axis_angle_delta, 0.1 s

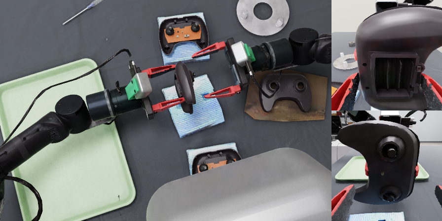R 409 -96 138, 3 100 0, 100 -3 0, 87. L 409 -33 138, -2 -100 -1, -100 2 0, 66. Camera 174 68 1002, 21 -7 -98, -31 -95 0

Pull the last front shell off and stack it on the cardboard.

right position: -0.2 2.3 0.1; rotation: 0.86 0.24 0.45 0.4; gripper: 8.8
left gripper: 2.6
